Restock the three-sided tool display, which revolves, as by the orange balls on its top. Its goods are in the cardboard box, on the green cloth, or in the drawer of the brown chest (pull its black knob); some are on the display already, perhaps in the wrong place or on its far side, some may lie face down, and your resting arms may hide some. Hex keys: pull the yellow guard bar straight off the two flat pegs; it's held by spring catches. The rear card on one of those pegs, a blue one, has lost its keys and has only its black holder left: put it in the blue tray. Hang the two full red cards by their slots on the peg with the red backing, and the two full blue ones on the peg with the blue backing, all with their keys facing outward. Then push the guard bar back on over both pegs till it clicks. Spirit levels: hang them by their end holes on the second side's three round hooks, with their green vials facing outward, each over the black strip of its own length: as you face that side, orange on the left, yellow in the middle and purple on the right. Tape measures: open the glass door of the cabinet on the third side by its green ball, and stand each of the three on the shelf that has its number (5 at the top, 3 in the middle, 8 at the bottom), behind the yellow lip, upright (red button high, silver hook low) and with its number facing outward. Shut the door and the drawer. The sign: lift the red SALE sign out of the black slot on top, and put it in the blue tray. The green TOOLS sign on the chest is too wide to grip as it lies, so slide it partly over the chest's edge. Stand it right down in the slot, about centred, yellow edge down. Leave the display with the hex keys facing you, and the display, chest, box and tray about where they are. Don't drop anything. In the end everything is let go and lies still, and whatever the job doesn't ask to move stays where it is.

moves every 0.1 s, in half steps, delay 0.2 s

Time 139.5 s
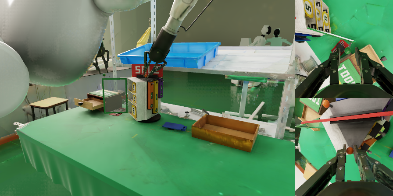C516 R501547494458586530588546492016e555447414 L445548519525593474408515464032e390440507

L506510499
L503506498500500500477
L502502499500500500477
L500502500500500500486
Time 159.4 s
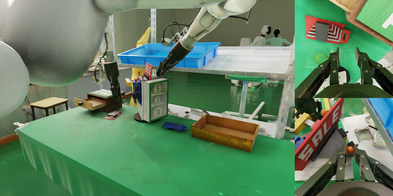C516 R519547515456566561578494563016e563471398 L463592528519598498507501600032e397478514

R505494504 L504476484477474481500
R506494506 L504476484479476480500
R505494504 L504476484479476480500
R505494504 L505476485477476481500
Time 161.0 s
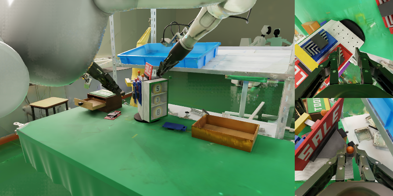C516 R519547515456566561578494563016e563471398 L467572514578558476468569565032e361494500

R503496505 L504476486476480479500
R503496505 L503476485476480479500
R505496504 L504478486474480480500
R505496504 L505476488473482478500
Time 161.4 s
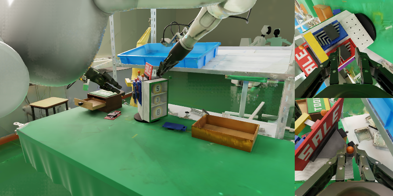C516 R519547515456566561578494563016e563471398 L467567511589542480471584547032e356500494

R505496504 L504478486473482478500
R505496504 L507476484473482478500
R505496504 L506476483475484477500
R505496504 L505476485475484477500
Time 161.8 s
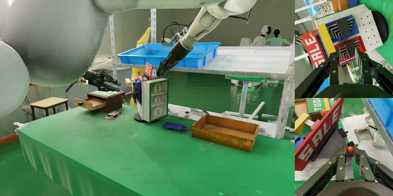C516 R519547515456566561578494563016e563471398 L468563509596524486480594527032e353506488

R505496504 L505478485473484478500
R505496504 L505476485474484476500
R505496504 L505476485474484476500
R505496504 L504486491485490486500
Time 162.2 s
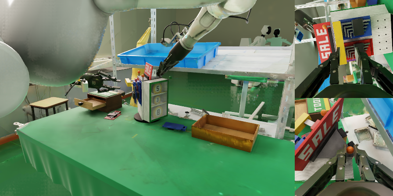C516 R519547515456566561578494563016e563471398 L469558506600506495494599508032e353513482

R505496504 L502496499495498496500
R505496504 L502496503
R505496504 L503496501
R505496504
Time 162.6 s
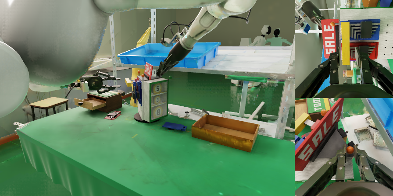C516 R519547515456566561578494563016e563471398 L469556505600500498500600501032e354518478

R505496504
R505496504
R505496504
R505496504 L514498496
R505496504 L526496494499498498500
R505496504 L530498496
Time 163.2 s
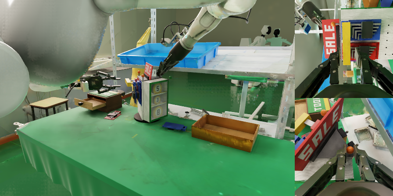C516 R519547515456566561578494563016e563471398 L470556504600500498500600501032e354518478

R505496504 L525500499
R505496504 L521498500
R505496504 L514498501
R505496504 L513498502
